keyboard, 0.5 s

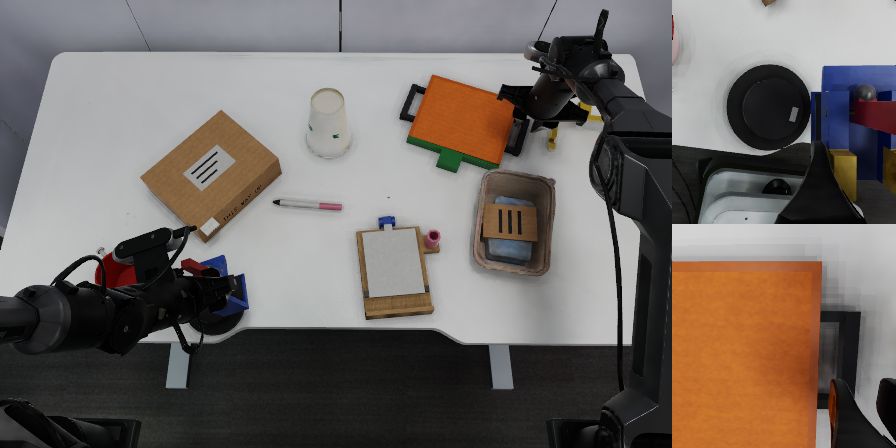R 335 793 529, 5 98 18, 93 2 -37, 22. L -188 711 196, 22 90 37, 93 -31 21, 44. Camera 857, -1 92 39, 100 1 0

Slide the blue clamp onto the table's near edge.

R> a1 L> d33 f20 s41 k1 e8 j1 x44
